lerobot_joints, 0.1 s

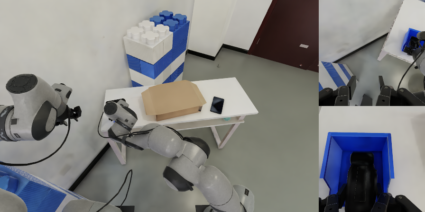R joints 56 39 -10 -75 -15 135 45, 582 287 797, 46 9 -89, 21 -98 1, 54. L joints -10 -47 13 -123 19 94 -28, 350 425 1108, 29 17 -94, 50 -87 0, 43. Camera -54 8 1706, 63 1 -78, -1 -100 -1
{"right_j1.pos": 56.0, "right_j2.pos": 39.3, "right_j3.pos": -9.7, "right_j4.pos": -75.4, "right_j5.pos": -15.0, "right_j6.pos": 135.0, "right_j7.pos": 45.2, "right_grip.pos": 62, "left_j1.pos": -9.6, "left_j2.pos": -46.8, "left_j3.pos": 13.1, "left_j4.pos": -122.8, "left_j5.pos": 18.8, "left_j6.pos": 94.3, "left_j7.pos": -28.3, "left_grip.pos": 49}

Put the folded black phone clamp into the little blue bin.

{"right_j1.pos": 55.6, "right_j2.pos": 42.0, "right_j3.pos": -9.8, "right_j4.pos": -72.2, "right_j5.pos": -14.5, "right_j6.pos": 135.1, "right_j7.pos": 45.8, "right_grip.pos": 16, "left_j1.pos": -9.6, "left_j2.pos": -46.8, "left_j3.pos": 13.1, "left_j4.pos": -122.8, "left_j5.pos": 18.8, "left_j6.pos": 94.3, "left_j7.pos": -28.3, "left_grip.pos": 50}
